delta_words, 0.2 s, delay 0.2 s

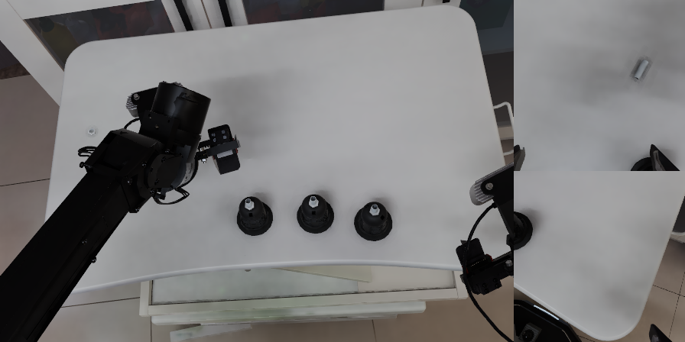R 200 734 231, -23 81 53, 92 0 40, 84. L -205 735 350, -12 88 45, 97 1 25, 86. Camera 849, -12 90 41, 99 13 0

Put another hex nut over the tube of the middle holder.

R right 0 open 1 L left 1 up 1 tipaway 0 open 1
